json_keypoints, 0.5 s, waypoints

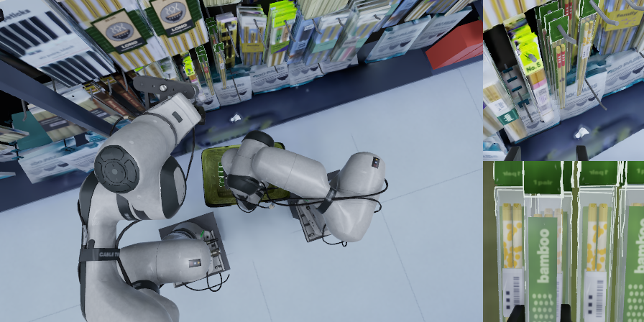R 197 -12 14, 0 0 -100, 98 -21 0, 29. L 369 88 864, 52 -28 -81, -47 -88 0, 42. Camera 98 29 1514, 13 -5 -99, -31 -95 1
{"right": {"points": [197.2, -12.3, 133.9, 173.3, -6.5, 13.9, 221.1, -16.8, 13.9]}, "left": {"points": [306.0, 121.4, 960.8, 353.8, 60.5, 863.9, 383.3, 115.5, 864.0]}}

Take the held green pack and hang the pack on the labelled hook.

{"right": {"points": [196.9, -10.8, 133.8, 187.4, -9.1, 13.7, 207.3, -13.3, 13.8]}, "left": {"points": [306.1, 121.4, 960.8, 354.1, 60.7, 864.0, 383.3, 115.1, 864.1]}}
